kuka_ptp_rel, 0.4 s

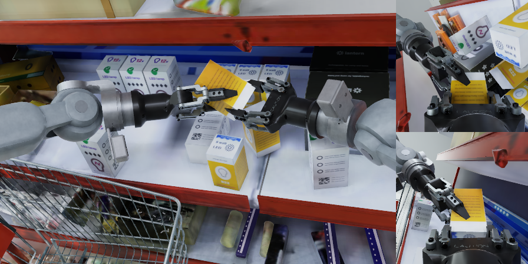R joints 11 38 -59 86 58 19 -24, 611 -25 189, 45 88 -12, 86 -40 31, 54. L joints -25 -44 74 -86 48 -15 -22, 609 -23 187, 39 -90 -21, 45 39 -80, 54. Camera -3 -188 705, 68 28 -68, 20 -96 -20

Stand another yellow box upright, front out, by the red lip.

R: PTP_REL {A1 0.03, A2 0.04, A3 0.00, A4 -0.19, A5 0.12, A6 0.08, A7 -0.32}
R: GRIP(50.4)
L: PTP_REL {A1 -0.01, A2 -0.01, A3 0.02, A4 0.24, A5 0.26, A6 -0.47, A7 -0.47}
L: GRIP(73.3)
